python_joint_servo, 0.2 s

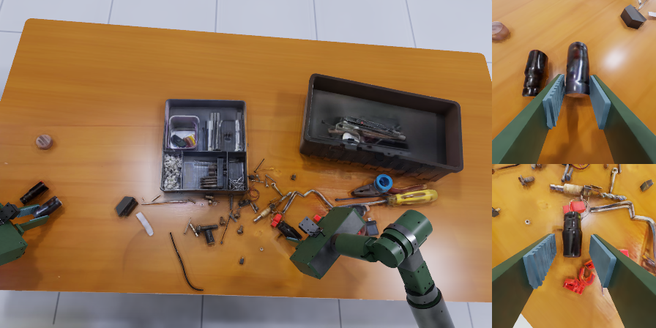R joints 118 -60 -109 -110 47 99 -9, 413 -275 46, 32 29 -90, 67 -74 0, 40. L joints -94 -66 107 -117 -42 73 23, 503 317 31, 43 -51 -75, -76 -65 0, 30. Camera 242 -58 918, 37 -12 -92, -9 -99 9
right.servo_j([2.065, -1.053, -1.900, -1.924, 0.827, 1.723, -0.159])
right.gripper.move(0.040)
left.servo_j([-1.633, -1.152, 1.860, -2.039, -0.730, 1.268, 0.394])
left.gripper.move(0.030)

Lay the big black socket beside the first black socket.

right.servo_j([2.030, -1.048, -1.918, -1.898, 0.802, 1.666, -0.179])
right.gripper.move(0.039)
left.servo_j([-1.617, -1.160, 1.862, -2.025, -0.716, 1.243, 0.411])
left.gripper.move(0.000)
